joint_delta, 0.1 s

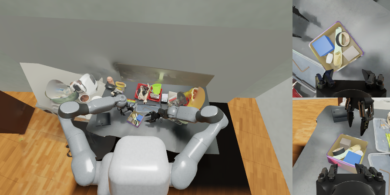R joints 41 50 -122 97 70 14 -23, 415 -53 94, 2 71 -71, 100 -4 -1, 48. L joints -30 -57 91 -90 3 -9 53, 464 105 84, -2 -15 -99, -43 90 -13, 75. Camera 42 -46 1295, 44 -1 -90, 2 -100 2

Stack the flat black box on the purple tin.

R500500500500500500500499 L515555486496484501502501
